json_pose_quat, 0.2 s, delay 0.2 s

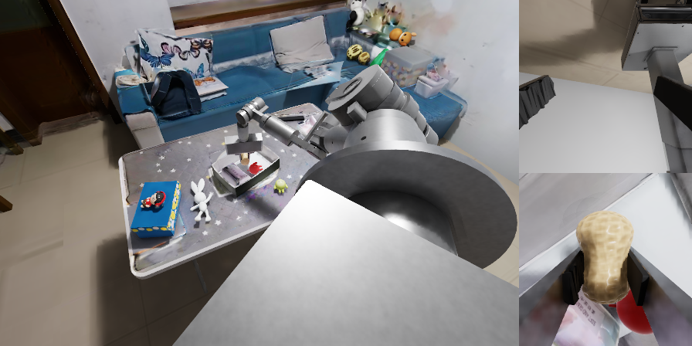R 629 -692 46, 14 -14 -98, -70 -71 0, 32. L 542 450 161, -73 0 -68, 0 -100 0, 96. Base. Head -52 48. Camera 40 -49 918, 41 -53 -75, -80 -60 -1
{"right": {"position": [0.629, -0.692, 0.046], "rotation": [0.040, 0.921, -0.376, 0.094], "gripper": 0.032}, "left": {"position": [0.542, 0.450, 0.161], "rotation": [0.001, 0.918, -0.002, -0.397], "gripper": 0.096}, "base": [0.000, 0.000, 0.000], "head": [-0.916, 0.839]}

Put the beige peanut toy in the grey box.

{"right": {"position": [0.628, -0.692, 0.029], "rotation": [0.040, 0.921, -0.376, 0.095], "gripper": 0.000}, "head": [-0.915, 0.839]}
